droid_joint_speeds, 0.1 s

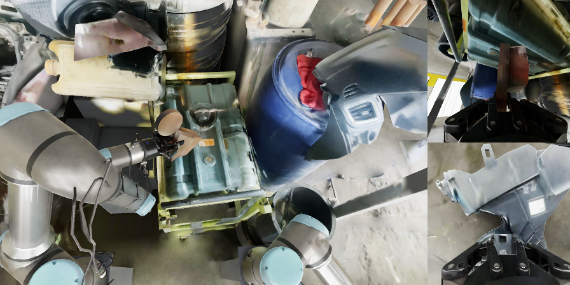R joints -50 15 85 -187 -88 -160, -242 -692 110, 6 1 -100, -33 94 -1, 44. L joints 53 -57 137 -237 -111 3, 471 -4 843, 46 -81 -36, 84 53 -10, 27. Camera 12 -9 1707, 46 -14 -88, -6 -99 12

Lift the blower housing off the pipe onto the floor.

[0.00, -0.01, 0.00, 0.03, 0.00, 0.00, 0.14, -0.42, 0.14, -0.26, -0.03, -0.08, 0.16, 1.00]
